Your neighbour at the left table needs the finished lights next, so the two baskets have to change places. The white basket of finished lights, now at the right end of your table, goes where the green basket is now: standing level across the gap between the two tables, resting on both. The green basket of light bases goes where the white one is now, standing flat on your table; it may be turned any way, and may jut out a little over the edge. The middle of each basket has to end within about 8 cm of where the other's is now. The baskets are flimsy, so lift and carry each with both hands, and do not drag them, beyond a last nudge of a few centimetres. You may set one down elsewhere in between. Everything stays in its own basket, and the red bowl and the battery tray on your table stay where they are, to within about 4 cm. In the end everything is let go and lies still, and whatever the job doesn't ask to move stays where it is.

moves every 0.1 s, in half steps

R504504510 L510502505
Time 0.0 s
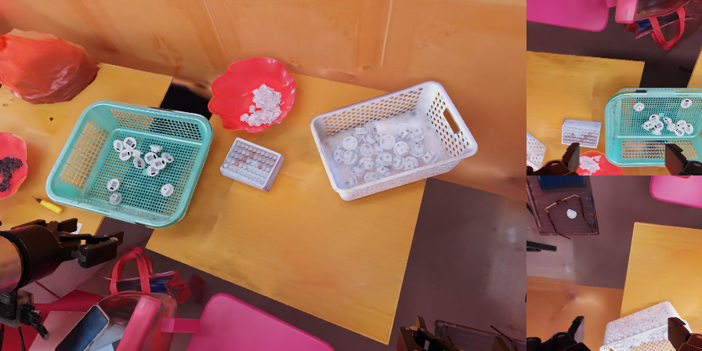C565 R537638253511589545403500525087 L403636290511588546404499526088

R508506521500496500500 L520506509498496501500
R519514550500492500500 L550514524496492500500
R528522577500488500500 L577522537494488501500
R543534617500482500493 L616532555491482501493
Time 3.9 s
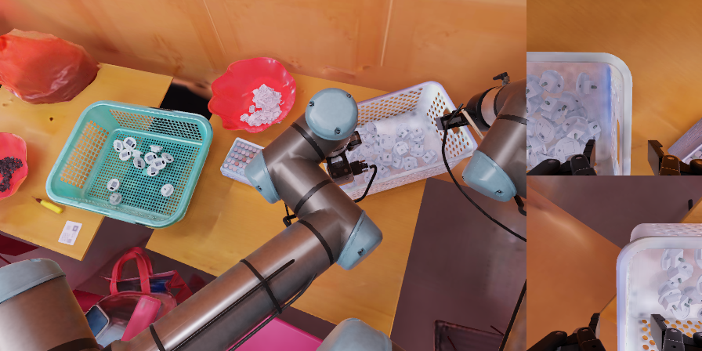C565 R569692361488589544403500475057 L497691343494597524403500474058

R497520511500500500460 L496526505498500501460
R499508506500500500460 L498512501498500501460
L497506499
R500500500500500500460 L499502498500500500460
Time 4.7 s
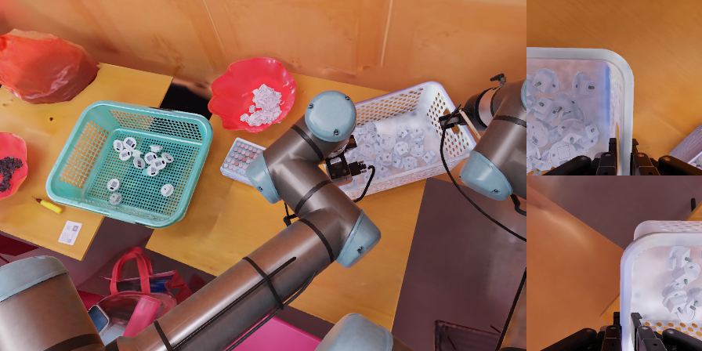C565 R569694362489589544403500475014 L497693343494597523403500474014

R496500500500498500486 L498498497500500500487
R496500500500498500486 L498498497500500500487
R496500500
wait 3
R497490499 L499488498
R497480499 L499480498
R499456498 L499454498
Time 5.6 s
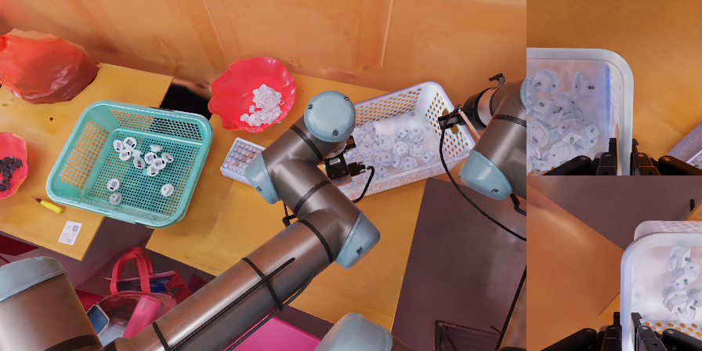C565 R569693362488589543403500474013 L496693343493597523403500474014

R500432500 L502430499
R500426500 L503426501
R501430502 L503430501
R502448499 L503450501
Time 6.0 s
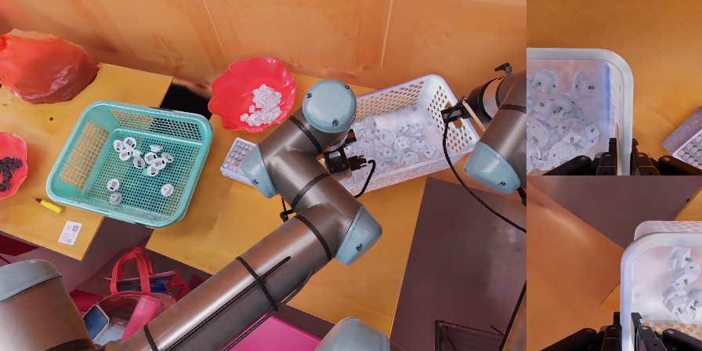C565 R569686362488589543403500474013 L496685343493597523403499474014

R502464499 L503466501
R502478499 L503480501
R502486499 L503488501
R502490499 L503492501
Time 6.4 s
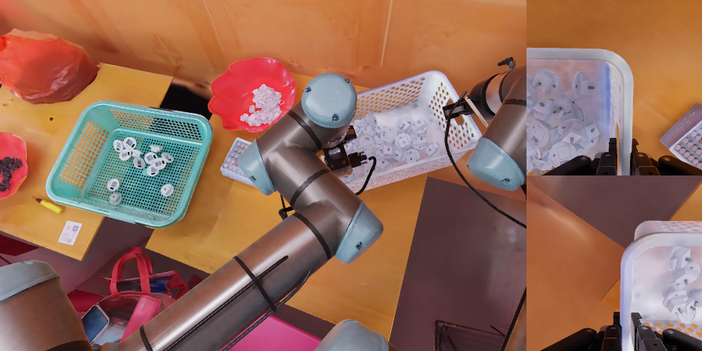C565 R569684362488589543403500474014 L496683343493597523403499474014

R502492499 L503494501
R500494500 L503496501
R500496500
R500496500
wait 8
R495496491500504500490 L495498496500502500490
R488494481 L488496491500504500490
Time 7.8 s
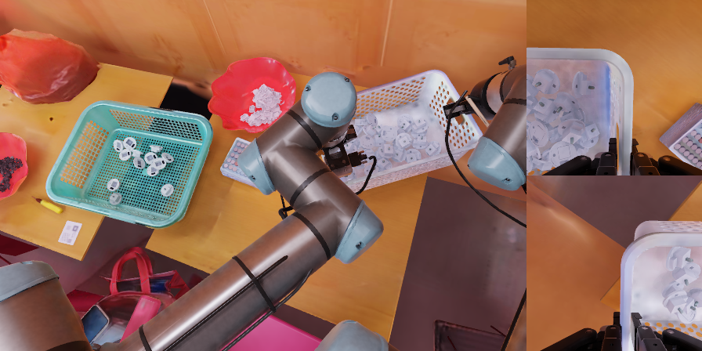C565 R569683362489589544403500474014 L496682343493597523403500474014

R475492459500510500490 L470494481500510500490
R461492440500514500490 L454494472500514500490
R439488408500520500490 L430490459500520500490
R421486382500526500490 L410488445499524498490
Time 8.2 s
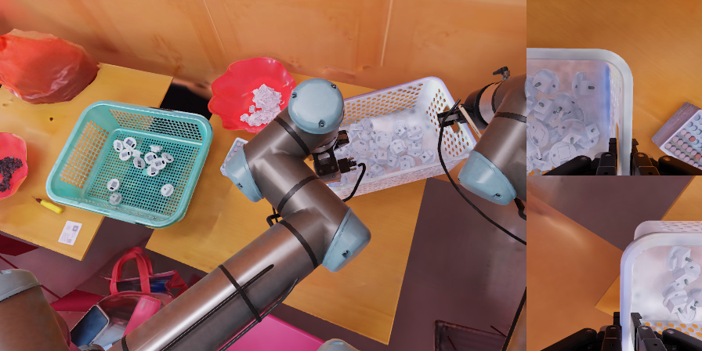C565 R565682356491589544402500479014 L491681340495597524402499479014

R402484356500530500490 L391486433499530498490
R390484335500534500490 L378486424499534498490
R381484325502536499490 L373486419500536500490
R374486317502538499490 L372486417500538500490
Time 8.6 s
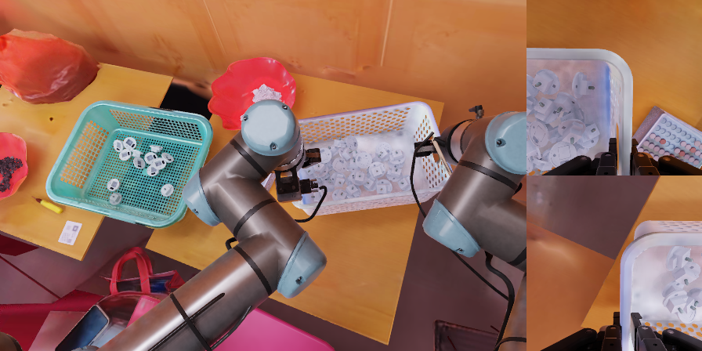C565 R552680337497589545400500493014 L477679331498597524400500492014

R372486314502538499490 L370488415500538500490
R369488313500540500490 L372488414500538500490
R367492314501538502490 L375492415500538500490
R365494315501538502490 L378494416500538500490
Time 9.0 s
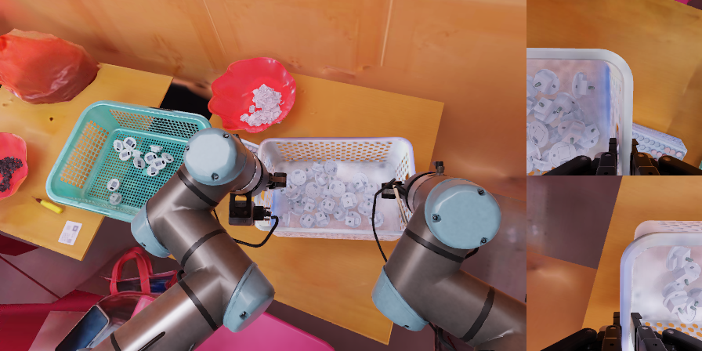C565 R537678315504589545400501509014 L462677321502597524400500508014

R365500318501538502490 L380500416500538500490
R364504321500538500490 L383504417500538500490
R370522331500536500490 L393522420500536500490
R377538341500534500490 L399536424500534500490
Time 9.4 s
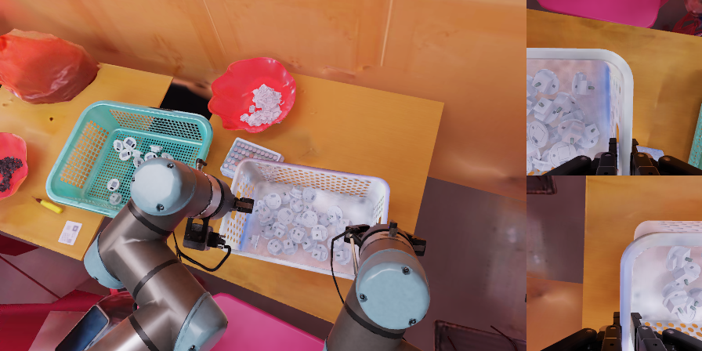C565 R521678294511589543403500524014 L448678311505597523403499524014

R399564370502528499490 L419562437499528498490
R419586395502522499490 L436584450499522498490
R445588430502514499490 L457586465499514498490
R467584457500510500490 L475584478499510498490
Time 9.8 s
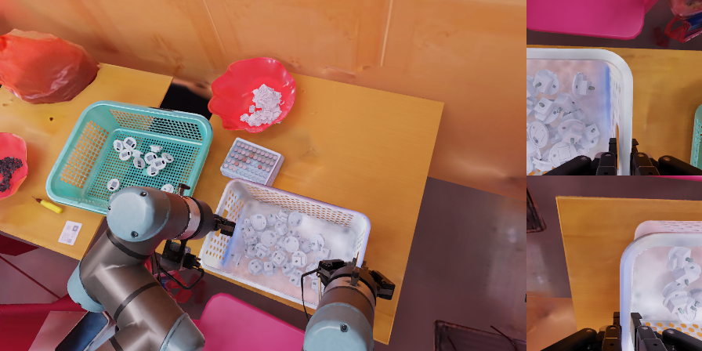C565 R510686281516589542406501533014 L439686305508597522406500533014

R483566475 L487566487
R492550486 L494550494
R496532493501502502540 L498534497500502500540
R498518497501500502540 L499520498500500500540
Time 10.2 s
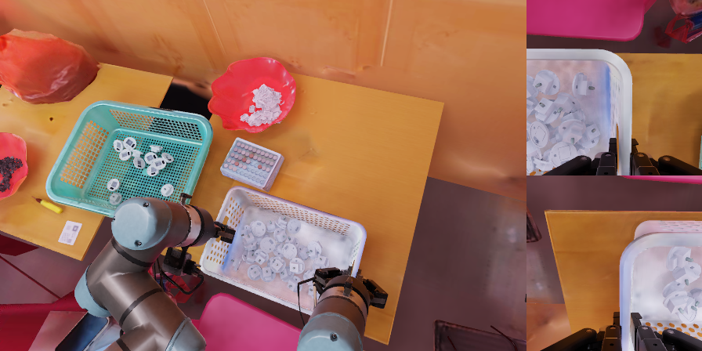C565 R509693278516589542406501535014 L438692304508597522406500535013

R499510498501500502540 L500510500500500500540
R499504498500500500540 L500506500500500500540
R501504497500500500531 L500504500500500500532
R502504499500500500516 L500504500500500500517
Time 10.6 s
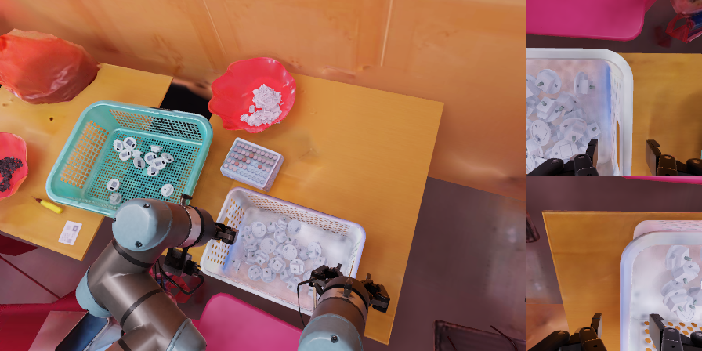C565 R508693278516589542406500535054 L438693304509597522406500535053

L500504500
L500504500
L500504500
L499504498
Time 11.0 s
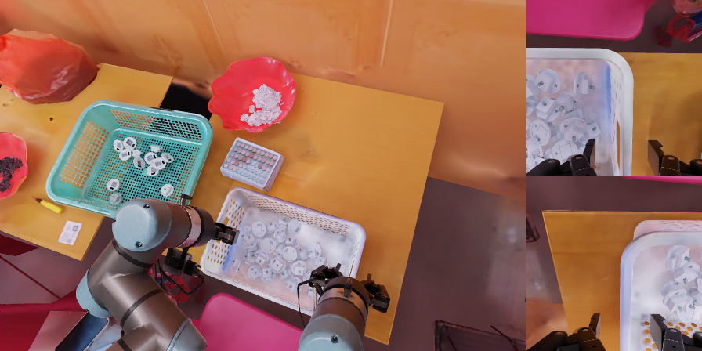C565 R508693278516589543406500534057 L438693304509597523406500535058

hold
hold
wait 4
R500488500 L500488500
R500476500 L500478500
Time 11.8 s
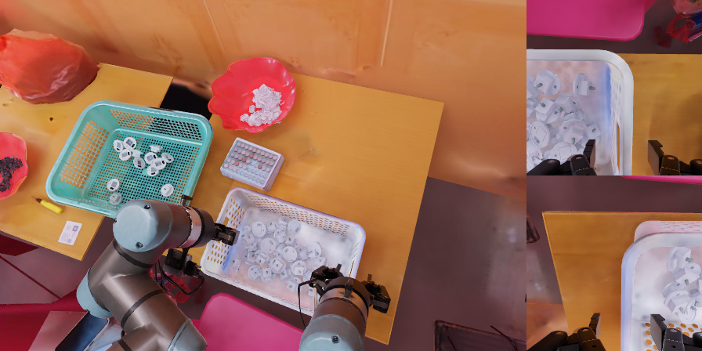C565 R509694278516589542406500535057 L438693304509597522406500535058

R498444501 L500446500
R498414501 L499414503
R481386512 L480386513
R466366521 L461366521502498499500
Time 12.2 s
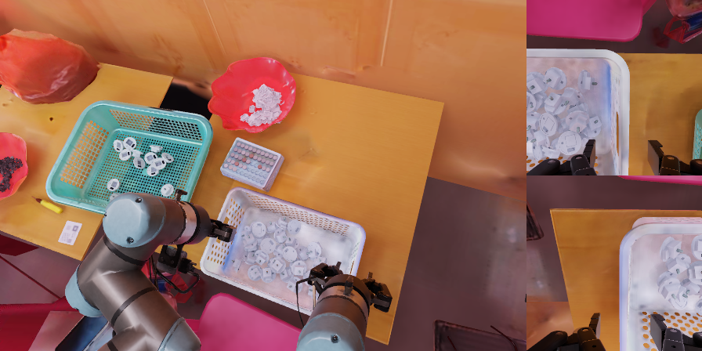C565 R508685279516589542406500535057 L438685304508597522406500535058

R434378541 L419378540504498500500
R404394557500498500500 L385394557506496499500
R376428574 L352428572508496498500
R357456585498496501500 L330454583510496496500
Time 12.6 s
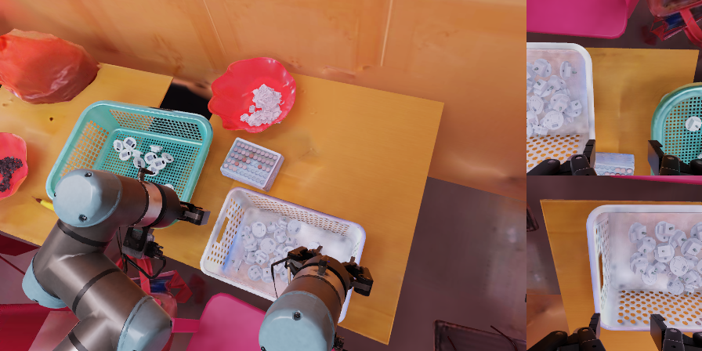C565 R500673283515589542406500534057 L428673309509597524406500534058

R346482592 L316480590510496496500
R339498597498496501500 L310498596510496496500
R335510599497496499500 L304510597510496496500
R334514600497496499500 L302516598510496496500
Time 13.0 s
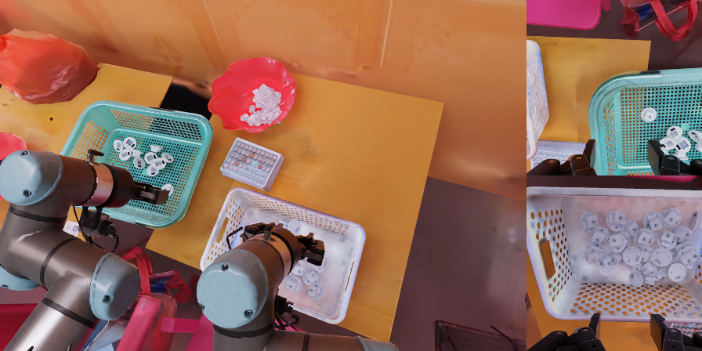C565 R482671295514590542406500533057 L407671320510596528405500532058

R332518601500494500500 L300518599510496496500
R329520600 L300518599510496496500
R329520600500494500505 L299520597511496498500
R329520600498496501505 L299520597511496498500
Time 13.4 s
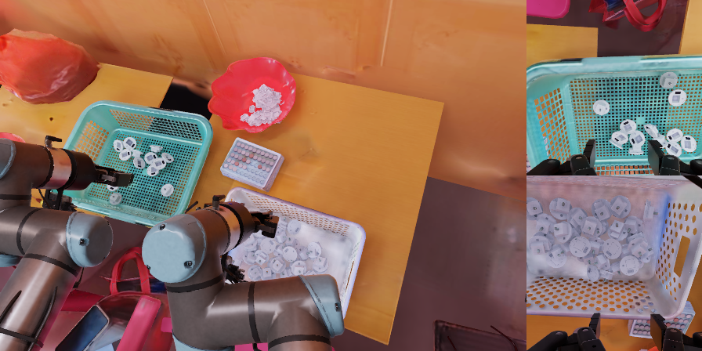C565 R460674308514590541405500531057 L380673333511594532405500531058

R330520602498496501505 L298520598511496498505
R331522599498496501505 L298520598512496497505
R334522600 L299520597511496495505
R334522597498496501500 L301520596510494496505
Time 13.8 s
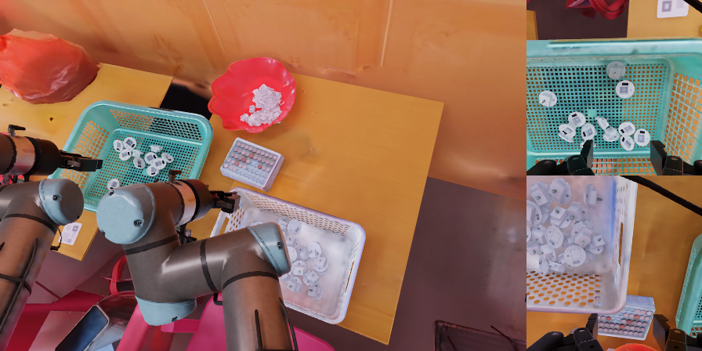C565 R440677320513590541404500529062 L357676345511593536404500529062

R350520588 L319518588510496496500
R363518579498496501500 L337518579508496498500
R395514562 L373514561506496499500
R421510546 L403510545
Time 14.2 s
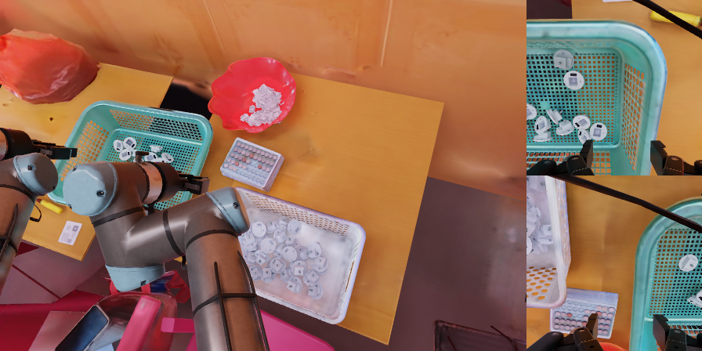C565 R424679330512591540404500528062 L337678354512591539404501527063

R448506530 L438506529
R468504517 L461502517
R482500509 L479502508
R491500505 L489500505
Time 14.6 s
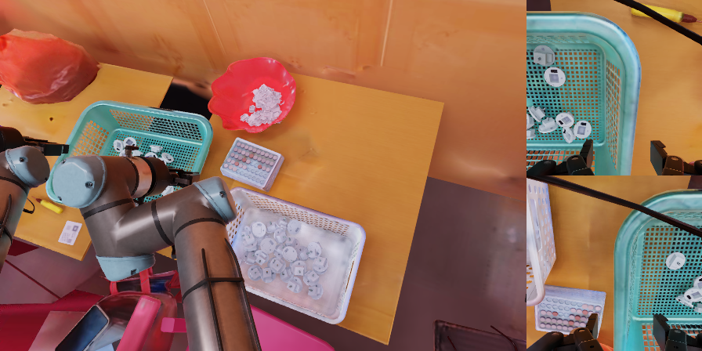C565 R419680333511591540404500527062 L332679357511591540404500527063

R495500503 L494500501
L496500500
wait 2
R500510504 L498512504
R501520509499498498500 L499522506
R503546520 L499548514
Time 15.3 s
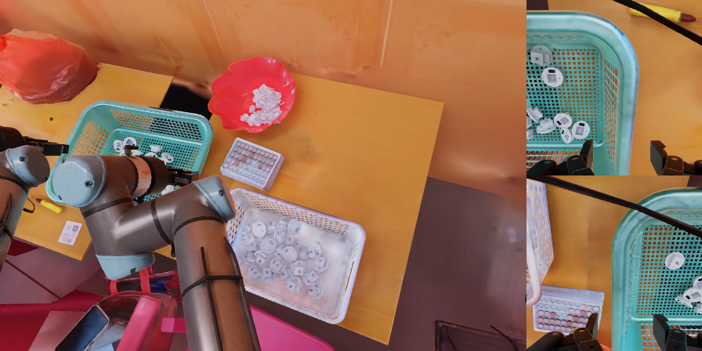C565 R418681333511591540404500527062 L331680358511591540404500527063

R506572529500496500500 L502572522500498500500
R510584536 L506584529
R511590538 L508588533
R510576531 L509576530
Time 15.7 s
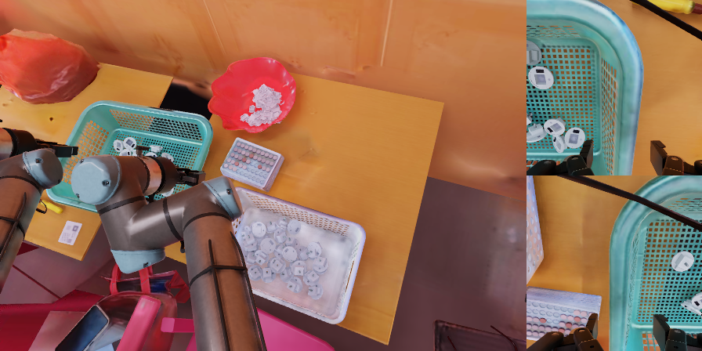C565 R419689337511591541403500526062 L332689361511591540403500526063

R508564525 L508564525
R505540516500500500460 L506540517500500500460
R504522507499500498460 L505522509500500500460
R502510503499500498460 L502510503500500500460
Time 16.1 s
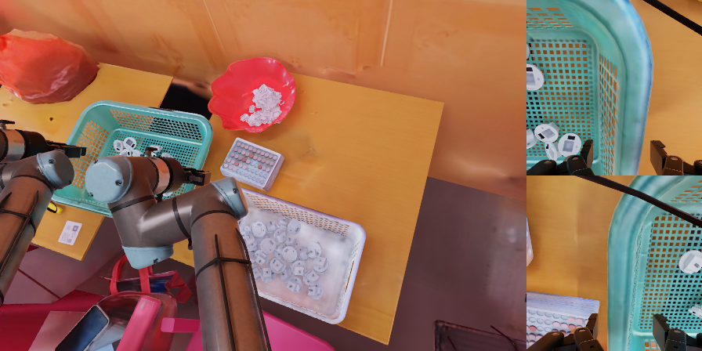C565 R420695340511591541403500526053 L332694363511591540403500526055

R503504501 L503504501
R503500501500500500460 L502502499500500500460
R502500499500500500469 L502502499500500500467
R500500500500500500478 L500502500500500500478
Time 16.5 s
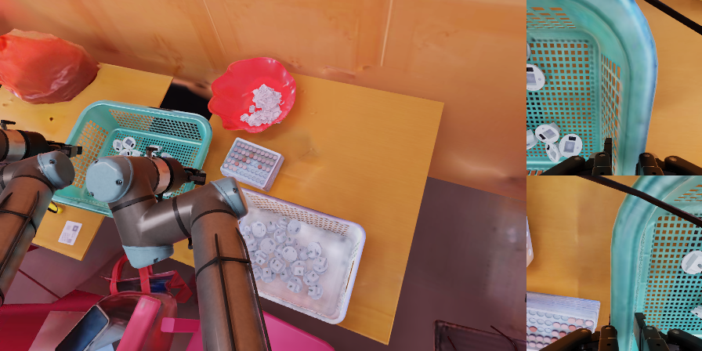C565 R420695340511591540403500526021 L332694363511591540403500526023

R500500500500500500479 L500502500500500500478
R502500499500500500480 L500502500500500500478
hold
hold
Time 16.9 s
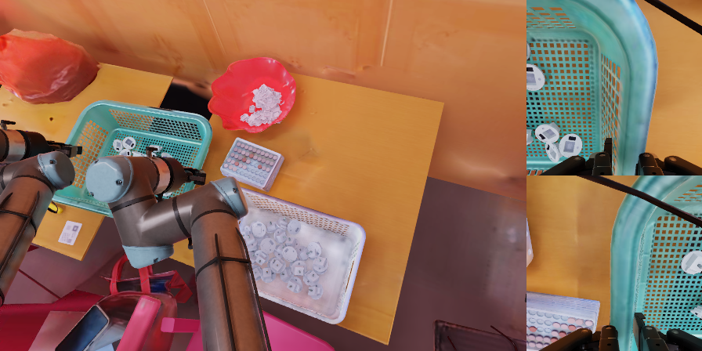C565 R420695340511591540403500526020 L332694363511591540403500526023

hold
R502490499 L500490500
R502480499 L502480499
R502456499 L502456499
R500430500 L500432500
R501426502 L501424502
